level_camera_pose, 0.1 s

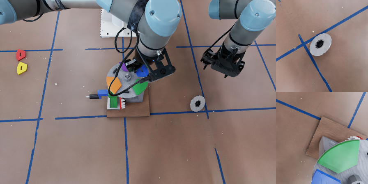R 34 552 364, -10 97 20, -90 0 -43, 47. L 353 626 398, 4 100 2, -89 3 46, 88. Camera 804, 4 90 43, 100 -4 0
R508638341490597520410500457047 L588656350504600502411503546088

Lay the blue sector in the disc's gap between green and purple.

R508639341490597520410500457008 L588656350504600502411503546087
